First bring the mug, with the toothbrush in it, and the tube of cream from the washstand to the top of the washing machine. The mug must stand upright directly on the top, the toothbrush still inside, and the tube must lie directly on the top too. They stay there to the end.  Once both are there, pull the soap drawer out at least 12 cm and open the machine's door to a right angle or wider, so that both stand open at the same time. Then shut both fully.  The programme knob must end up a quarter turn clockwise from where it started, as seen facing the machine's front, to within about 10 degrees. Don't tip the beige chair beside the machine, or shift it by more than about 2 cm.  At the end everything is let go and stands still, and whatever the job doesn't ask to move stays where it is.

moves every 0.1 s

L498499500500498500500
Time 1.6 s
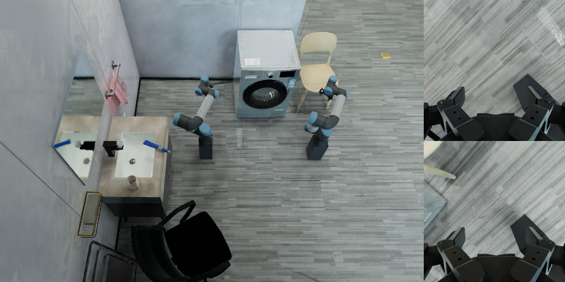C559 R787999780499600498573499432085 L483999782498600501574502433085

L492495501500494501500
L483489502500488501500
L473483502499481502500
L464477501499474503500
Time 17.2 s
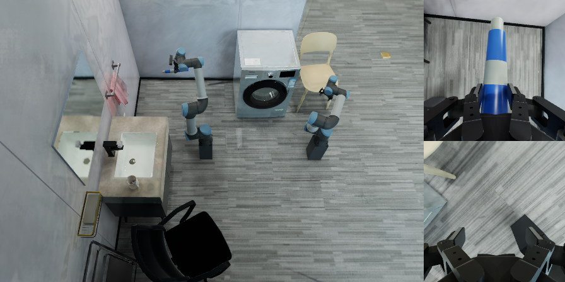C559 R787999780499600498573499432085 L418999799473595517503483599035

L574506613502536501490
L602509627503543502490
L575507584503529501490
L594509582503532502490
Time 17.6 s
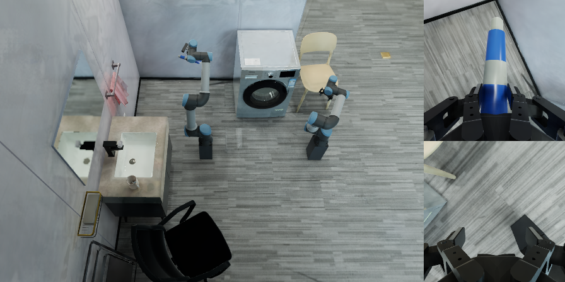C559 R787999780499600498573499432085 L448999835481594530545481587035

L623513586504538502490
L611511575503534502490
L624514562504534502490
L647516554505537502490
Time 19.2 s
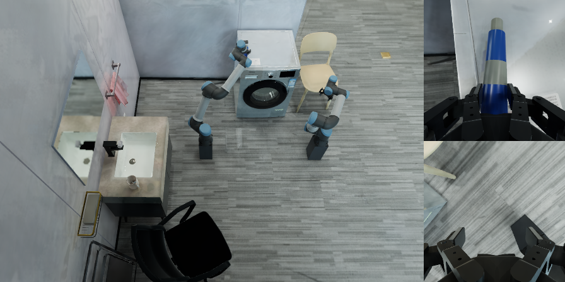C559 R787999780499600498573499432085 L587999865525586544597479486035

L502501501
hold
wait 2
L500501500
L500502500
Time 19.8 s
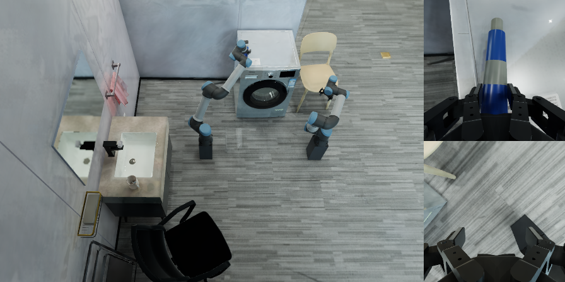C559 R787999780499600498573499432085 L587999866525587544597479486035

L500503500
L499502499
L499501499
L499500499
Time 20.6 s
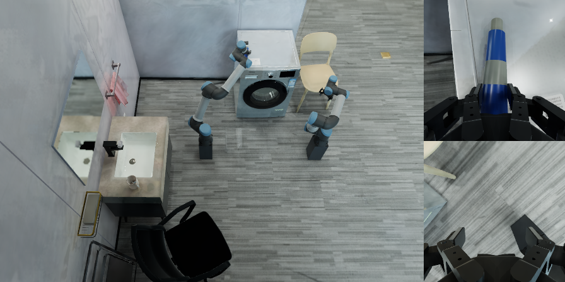C559 R787999780499600498573499432085 L587999866525587543597480486035

L499499498
L499499499
L498500499
L498500499
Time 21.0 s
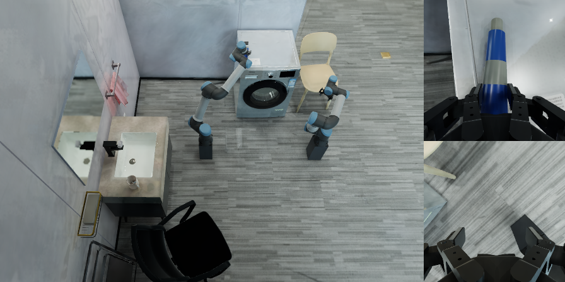C559 R787999780499600498573499432085 L587999866525587543597480486035

L498500499
L498499499
L498499499
L498499499
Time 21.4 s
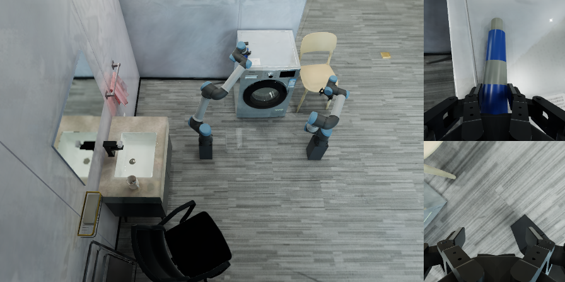C559 R787999780499600498573499432085 L587999866525587543597479486035

L500500500
hold
L499499499
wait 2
L499499500500500500540
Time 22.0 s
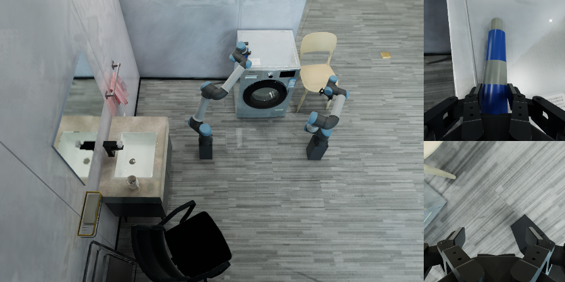C559 R787999780499600498573499432085 L587999866525586544597479486035

L499499500500500500540
L499499500500500500540
L500500500500500500540
L500500500500500500530
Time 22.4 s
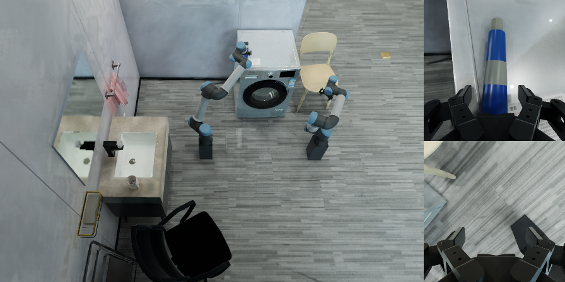C559 R787999780499600498573499432085 L587999866525587544597479486072

L500500500500500500519
L499500500500500500507
hold
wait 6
L492483486
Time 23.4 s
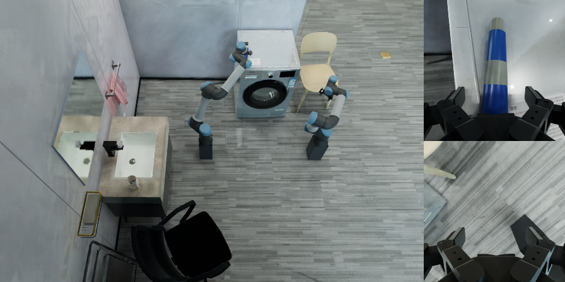C559 R787999780499600498573499432085 L587999865525587543597479486085

L485467472
L479454461
L479454461
L487470475
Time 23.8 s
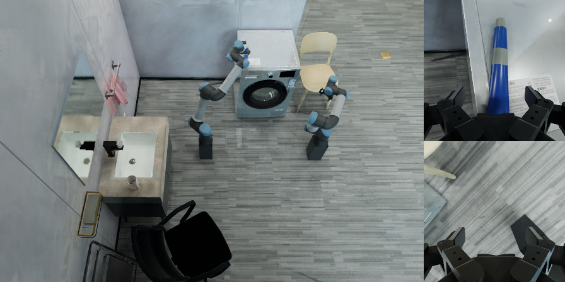C559 R787999780499600498573499432085 L580999853525587543597479486085

L495487489
hold
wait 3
L490498503500498500500
L457493512501494500500
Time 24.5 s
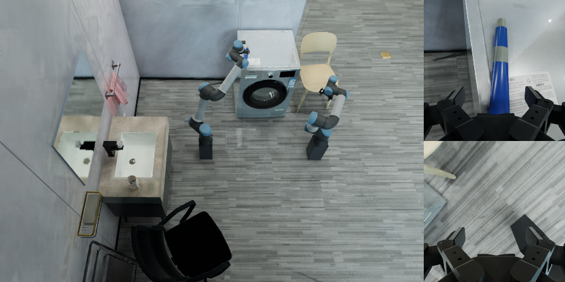C559 R787999780499600498573499432085 L577999853524586544597479487085

L410485521503487501500
L363479524505480502500
L399484514504485501500
L380483506504483501500
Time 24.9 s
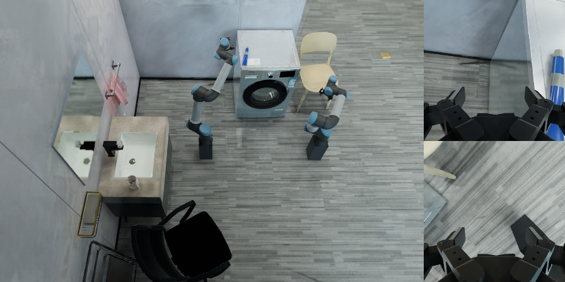C559 R787999780499600498573499432085 L539999860514584552598481505085

L353481493504479502500
L369484492504480503500
L368485476504479503500
L358485458504477504500
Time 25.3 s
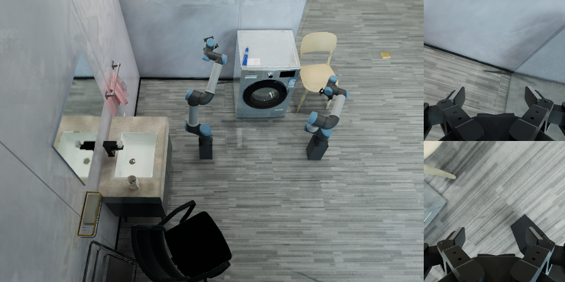C559 R787999780499600498573499432085 L491999857497582557594483529085

L374487461503480503500
L389489450503481503500
L394491440503480503500
L406493446503482503500
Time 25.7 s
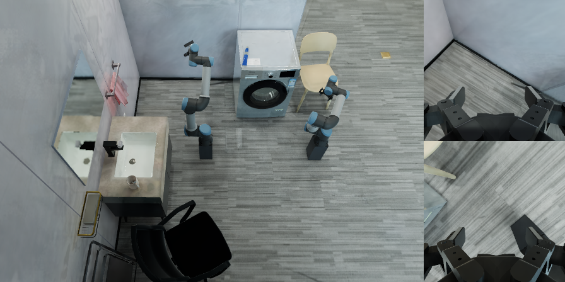C559 R787999780499600498573499432085 L446999838479579558584485552085

L428494450502486503500
L443496455502488502500
L444497453501488502500
L476499478501494501500
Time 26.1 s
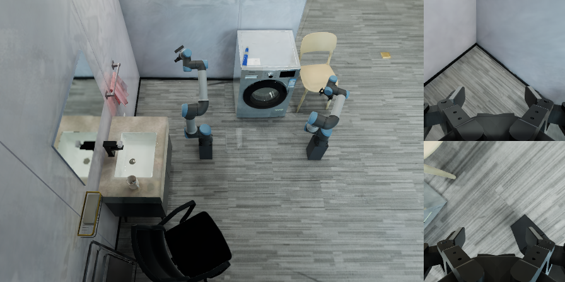C559 R787999780499600498573499432085 L426999823469577556576485563085

L494500495
hold
hold
hold
L495500498
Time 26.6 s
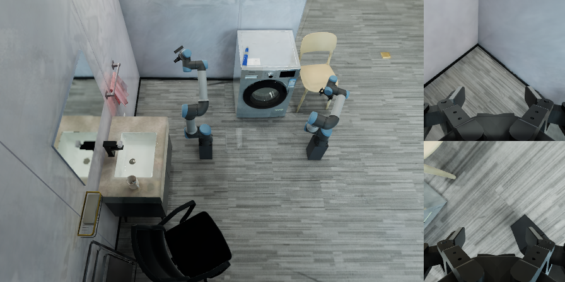C559 R787999780499600498573499432085 L425999823468577556576485564085

L482499490500496501500
L463496478500492502500
L444493464501486503500
L429490448501483504500
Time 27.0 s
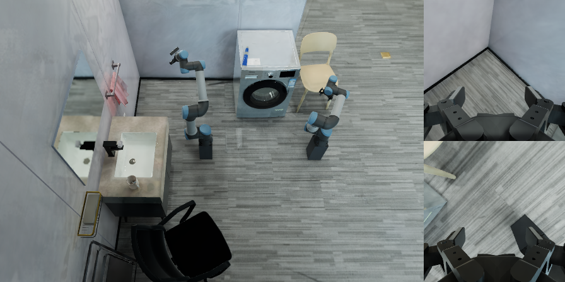C559 R787999780499600498573499432085 L410999814460575552568487572085

L419489432501479504500
L414487415501476505500
L413485399501473506500
L417483382501471507500
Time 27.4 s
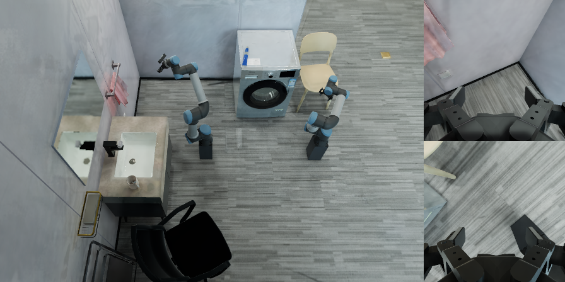C559 R787999780499600498573499432085 L379999784441572537544490589085

L425483368500469507500
L437482357500468506500
L452482350499467506500
L475488402499479504500
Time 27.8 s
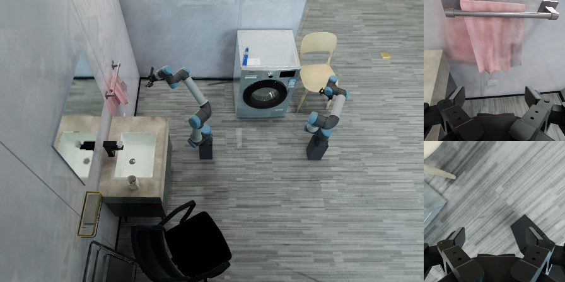C559 R787999780499600498573499432085 L356999734426566511507492599085

L486488401498479504500
L495487390498477504500
L502483351497469506500
L516484360497471505500
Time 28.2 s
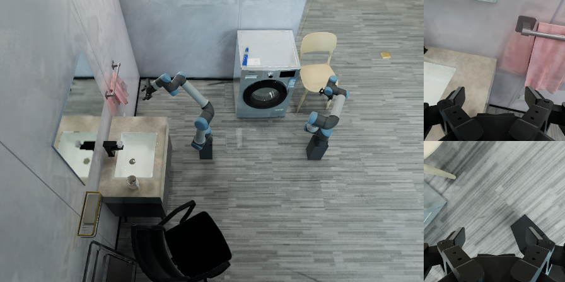C559 R787999780499600498573499432085 L353999692423562485477494597085

L526485373496473504500
L533487389497476503500
L536488407497479503500
L534490426498483503500
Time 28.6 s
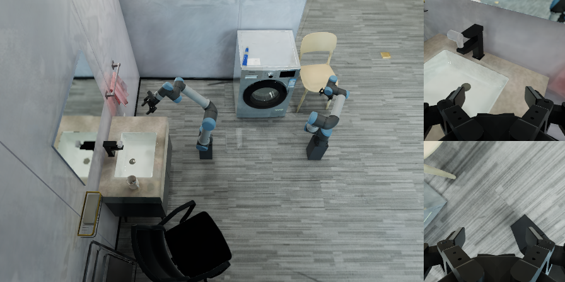C559 R787999780499600498573499432085 L364999653428558461450496586085

L527493446498487502500
L518495468498492501500
L509498486499496500500
L503499496
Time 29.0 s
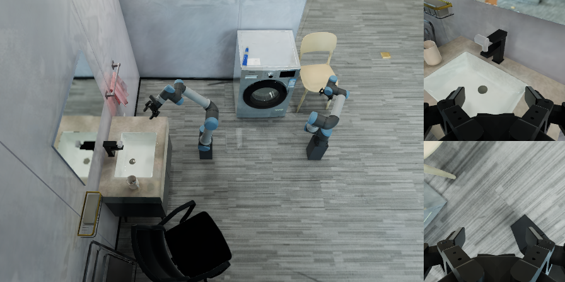C559 R787999780499600498573499432085 L369999641432556453441497581085

hold
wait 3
L492502491500498500500
L473510464499491501500
L451523422497482502500
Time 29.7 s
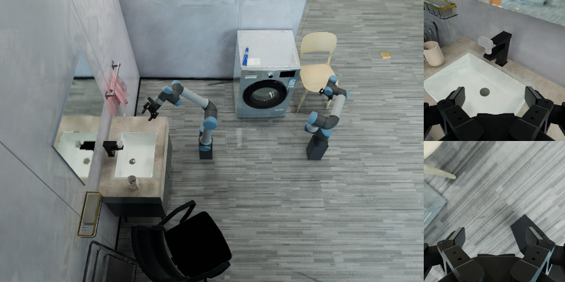C559 R787999780499600498573499432085 L364999634435555448436497577085

L441540377495474502500
L461531408497482501500
L472542389497480501500
L486555366496477501500
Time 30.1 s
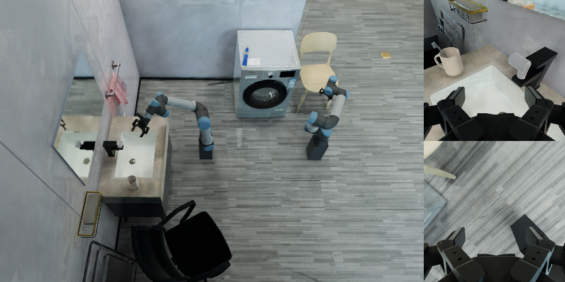C559 R787999780499600498573499432085 L348999595450551430418498558085

L489551380496479501500
L506552389497482500500
L516549400497484500500
L520552396497484500500
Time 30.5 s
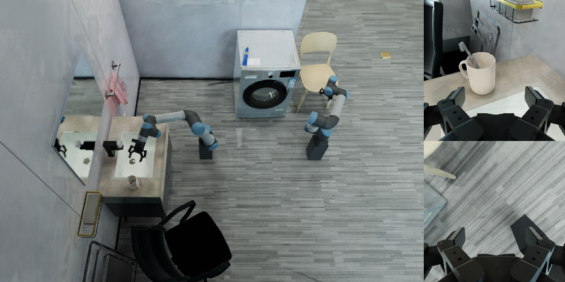C559 R787999780499600498573499432085 L349999552469548418407500536085

L512525453498492500500
L503507489
hold
hold
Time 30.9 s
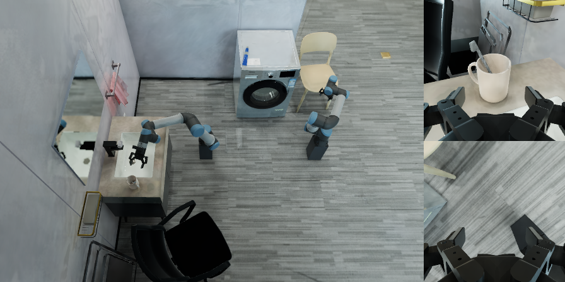C559 R787999780499600498573499432085 L351999544472547416405500531085

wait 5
L498504495501501500500
L498507490
L498509485501502500500
L498508485
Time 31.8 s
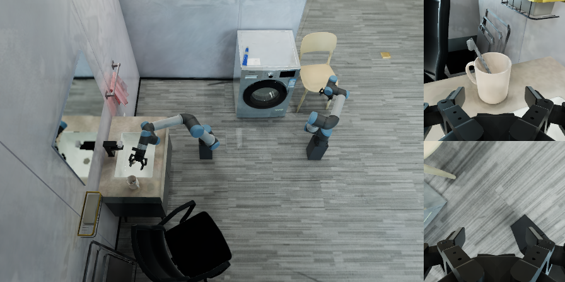C559 R787999780499600498573499432085 L350999541471548417406500533085

L498508485
L499508485501501500500
L500506487
L499505487
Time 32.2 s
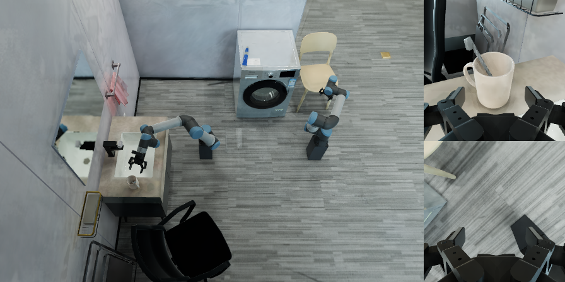C559 R787999780499600498573499432085 L349999536470549418406500534085

L498506487
L497507485
L497507485
L497507485500501500500
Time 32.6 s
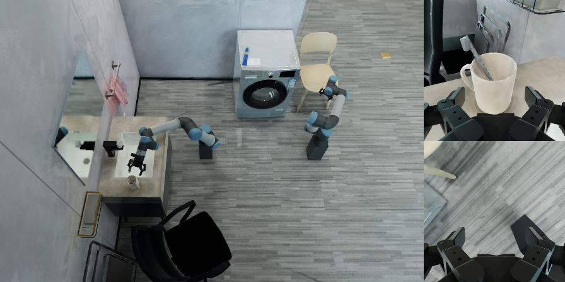C559 R787999780499600498573499432085 L347999532470549418406500534085

L498506486
L498505487
L499503492
L499503492
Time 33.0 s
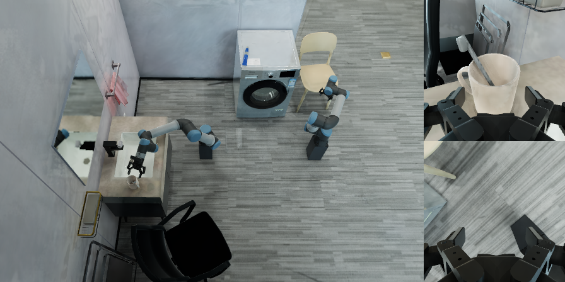C559 R787999780499600498573499432085 L346999528469549418406500535085

L499503492
L498503491
L499503492
L499503492
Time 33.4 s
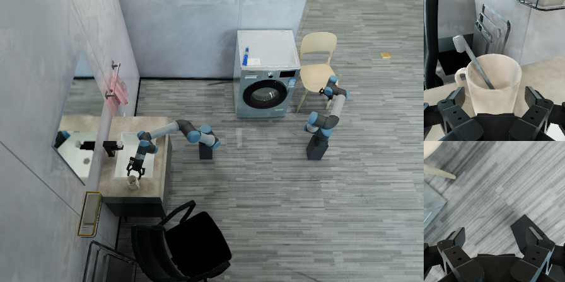C559 R787999780499600498573499432085 L345999526469549418406500535085

L500503492
L499502493
L500501494
L500501495
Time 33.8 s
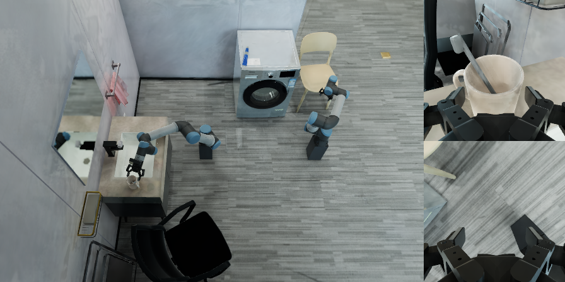C559 R787999780499600498573499432085 L345999524469549418406500535085

L500502495
L500501495
L500501495
L501501496
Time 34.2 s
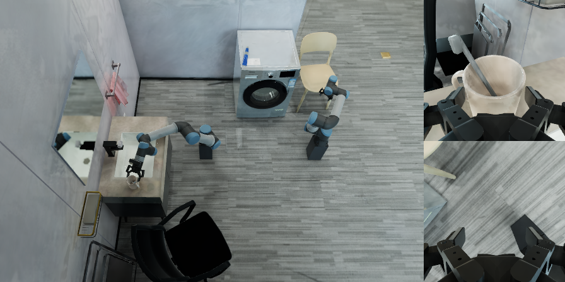C559 R787999780499600498573499432085 L344999522469549418406500535085

L500501496
L500500497
L500501496
L501501497
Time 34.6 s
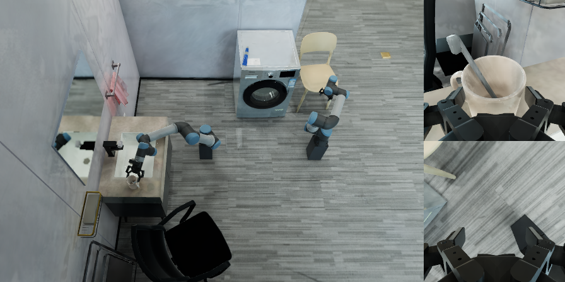C559 R787999780499600498573499432085 L344999522469549418406500535085

L501501496
L501501497
L500501496
L500501496
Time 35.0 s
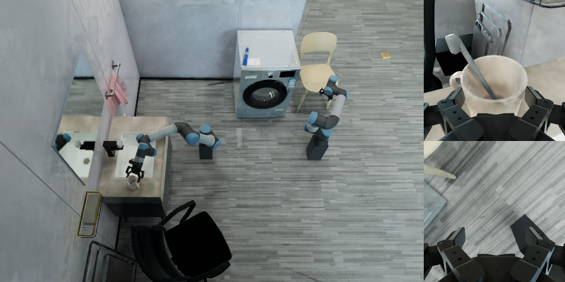C559 R787999780499600498573499432085 L343999521469549418406500535085

L500501496
L501501496
L501500497
L501500498
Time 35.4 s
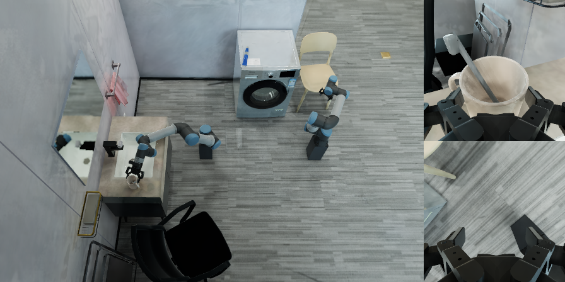C559 R787999780499600498573499432085 L343999520469549418406500535085

hold
hold
L502499499
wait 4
L500499500500500500460
L500499500500500500460
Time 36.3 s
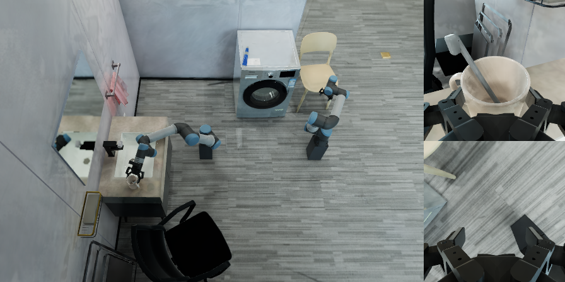C559 R787999780499600498573499432085 L344999520469549418406500535081

L500499500500500500460
L500501500500500500460
L500500500500500500460
L500500500500500500460
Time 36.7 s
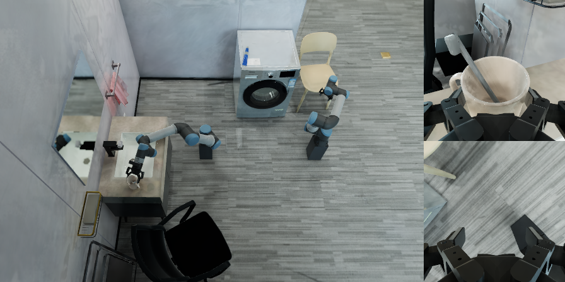C559 R787999780499600498573499432085 L344999520469549418406500535079

hold
hold
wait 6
L503487505
L507474509
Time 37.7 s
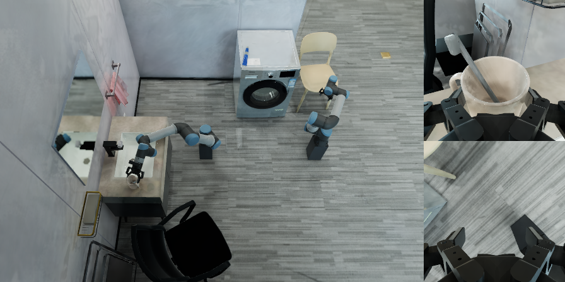C559 R787999780499600498573499432085 L344999520470549418406500535079

L514461519
L519457526
L522454532
L523455532
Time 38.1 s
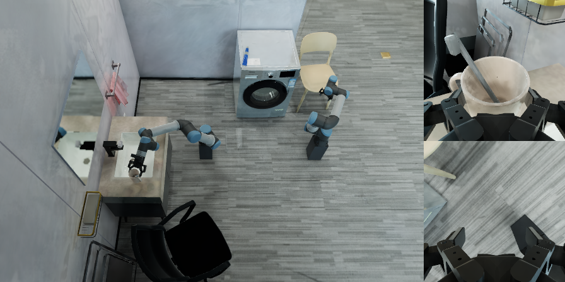C559 R787999780499600498573499432085 L351999528470549418406500535079

L515470522
L507485511
L501496503
L500496502
L500497502
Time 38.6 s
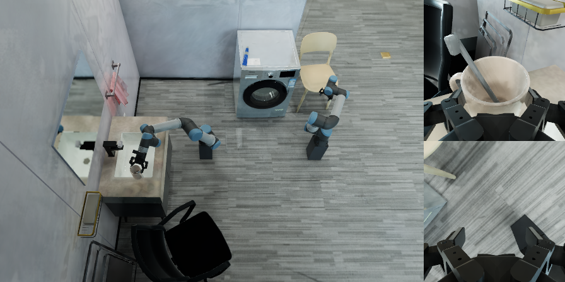C559 R787999780499600498573499432085 L354999532470549418406500535079

L500496502
L500498502
L500498501
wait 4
L506498497
L523497488500497500490
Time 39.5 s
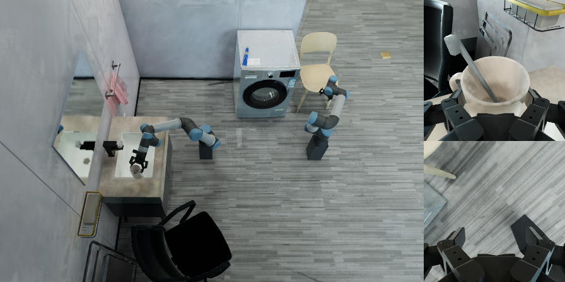C559 R787999780499600498573499432085 L355999532470549418406500535079

L548495476500494500490
L576493464500491500490
L602491456500488500490
L626489453500485500490
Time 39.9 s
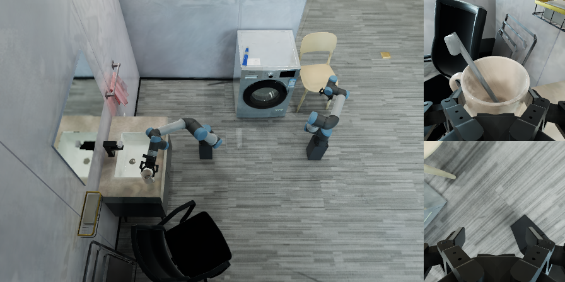C559 R787999780499600498573499432085 L382999518479549415403500523079

L647488455501483500490
L600493473501489500490
L611493479501488500490
L634492486500485499490
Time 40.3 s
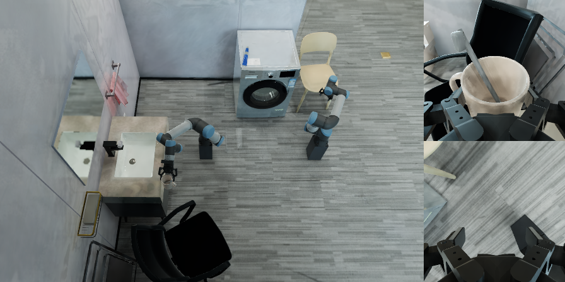C559 R787999780499600498573499432085 L425999506494549413400499507079

L621492488500486499490
L625491499500486500490
L644490510500484500490
L628493510501486500490
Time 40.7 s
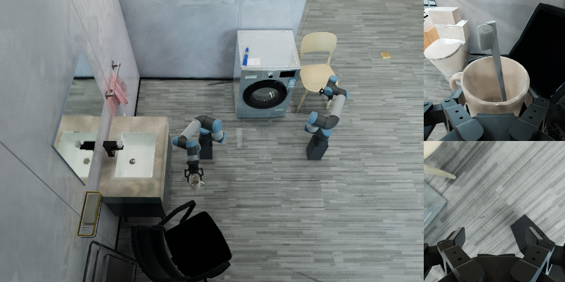C559 R787999780499600498573499432085 L476999505512549414401500487079

L627493522501485500490
L639492537500483500490
L624494534500485500490
L616494546500485500490
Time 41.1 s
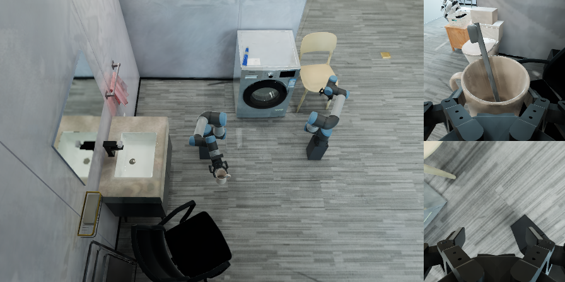C559 R787999780499600498573499432085 L520999515527549417405500469079

L622493560500484500490
L608495554500485500490
L597495560500486500490
L596496572501485500490
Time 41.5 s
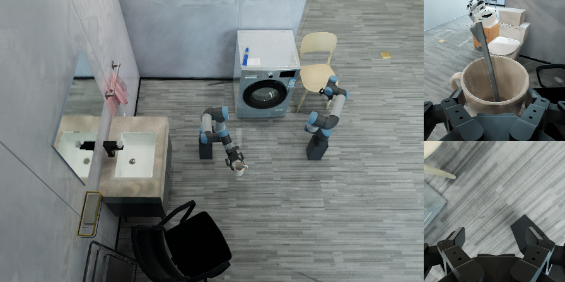C559 R787999780499600498573499432085 L558999535542549423412499452079

L586497564501487500490
L573497565500488500490
L570497570500487500490
L586496595500483500490
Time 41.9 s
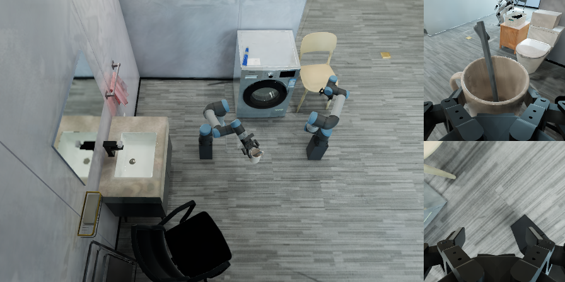C559 R787999780499600498573499432085 L589999561555549432422500437079

L567497584500486500490
L550499571500489500490
L535500553501492500490
L521500533501495500490
